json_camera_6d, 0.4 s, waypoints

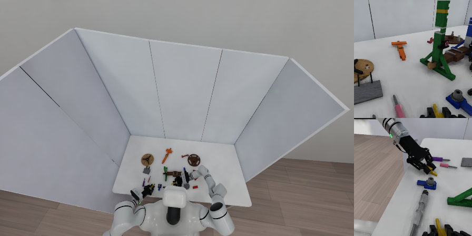R -22 589 1220, -74 51 43, -16 -76 63, 19. L -220 612 1208, 54 -23 81, 79 46 -40, 19. Camera 1334, -2 -63 -77
{"right": {"position": [-0.022, 0.589, 1.220], "rotation": [-0.647, -0.397, -0.651, -0.164, -0.761, 0.627], "gripper": 0.019}, "left": {"position": [-0.220, 0.612, 1.208], "rotation": [0.281, -0.858, -0.431, 0.791, 0.461, -0.403], "gripper": 0.019}}

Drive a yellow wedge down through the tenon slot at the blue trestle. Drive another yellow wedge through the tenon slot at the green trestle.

{"right": {"position": [-0.023, 0.582, 1.208], "rotation": [-0.647, -0.397, -0.651, -0.165, -0.761, 0.627], "gripper": 0.000}, "left": {"position": [-0.220, 0.603, 1.198], "rotation": [0.281, -0.868, -0.409, 0.791, 0.451, -0.414], "gripper": 0.000}}
